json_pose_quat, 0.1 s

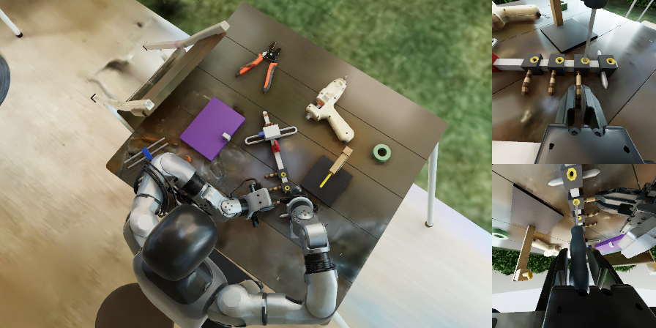R 331 -88 131, 46 39 -80, -64 77 1, 27. L 296 -52 15, 67 -53 -52, -62 -79 1, 8. Camera 51 -151 1237, 23 19 -96, 61 -79 -1
{"right": {"position": [0.331, -0.088, 0.131], "rotation": [0.299, -0.320, 0.892, 0.112], "gripper": 0.027}, "left": {"position": [0.296, -0.052, 0.015], "rotation": [0.163, 0.824, -0.282, 0.463], "gripper": 0.008}}

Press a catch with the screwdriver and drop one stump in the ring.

{"right": {"position": [0.325, -0.091, 0.121], "rotation": [0.281, -0.324, 0.897, 0.107], "gripper": 0.000}, "left": {"position": [0.281, -0.044, 0.014], "rotation": [0.161, 0.825, -0.284, 0.462], "gripper": 0.000}}
